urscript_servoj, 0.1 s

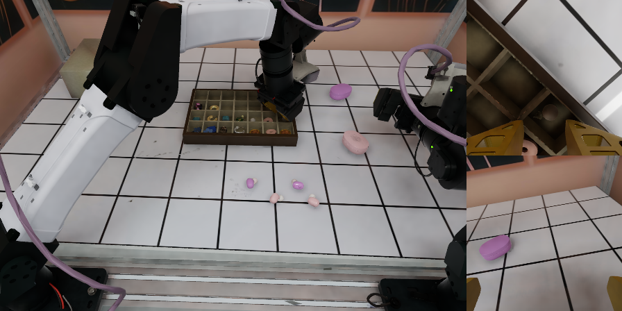R joints -5 90 12 65 2 7, 362 -337 101, 97 -11 -23, -13 -98 -11, 93. L joints -45 146 134 -62 -1 0, 396 -86 41, 20 -19 -96, -70 -71 -1, 25. Camera -151 4 468, 69 3 -72, 3 -100 -1
servoj([-0.0824, 1.5625, 0.2079, 1.1339, 0.0362, 0.1266]) # right
rq_move(0) # right
servoj([-0.7926, 2.5449, 2.3315, -1.0739, -0.0104, -0.0044]) # left
rq_move(186) # left

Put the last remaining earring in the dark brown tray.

servoj([-0.7997, 2.5417, 2.4447, -1.1942, -0.0102, -0.0123]) # left
rq_move(187) # left
